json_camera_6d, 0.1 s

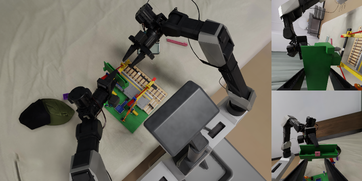R -28 -110 738, -67 73 12, -66 -66 36, 35. L -78 -57 745, 48 -75 45, -5 49 87, 46. Camera 1060, 0 -21 -98
{"right": {"position": [-0.028, -0.110, 0.738], "rotation": [-0.343, -0.167, -0.925, -0.655, -0.663, 0.362], "gripper": 0.035}, "left": {"position": [-0.078, -0.057, 0.745], "rotation": [0.874, 0.441, -0.204, -0.046, 0.493, 0.869], "gripper": 0.046}}

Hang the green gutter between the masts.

{"right": {"position": [-0.028, -0.109, 0.738], "rotation": [-0.343, -0.167, -0.924, -0.655, -0.662, 0.363], "gripper": 0.034}, "left": {"position": [-0.074, -0.058, 0.744], "rotation": [0.865, 0.455, -0.212, -0.043, 0.486, 0.873], "gripper": 0.000}}
